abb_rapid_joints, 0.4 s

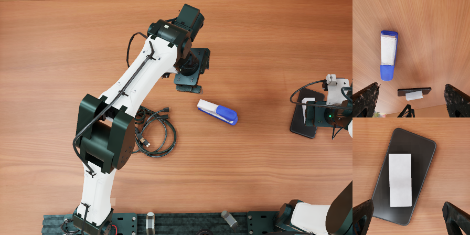R joints -25 87 51 -33 -5 -21, 298 -376 74, 36 -7 -93, -7 -100 5, 75. L joints -29 126 112 -64 22 -104, 389 -36 126, -1 -43 -90, 96 -27 12, 69. Camera 20 24 888, 32 2 -95, -1 -100 -2
T_ROB_R: MoveAbsJ [-25.1,87.4,50.6,-32.9,-5.2,-21.4], vmax, fine, tool0;
T_ROB_R: g_MoveTo 75.3;
T_ROB_L: MoveAbsJ [-29.2,125.6,112.4,-64.0,22.4,-104.0], vmax, fine, tool0;
T_ROB_L: g_MoveTo 69.5;

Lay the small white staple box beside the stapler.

T_ROB_R: MoveAbsJ [-25.0,86.7,50.7,-32.6,-8.7,-21.0], vmax, fine, tool0;
T_ROB_L: g_MoveTo 69.8;
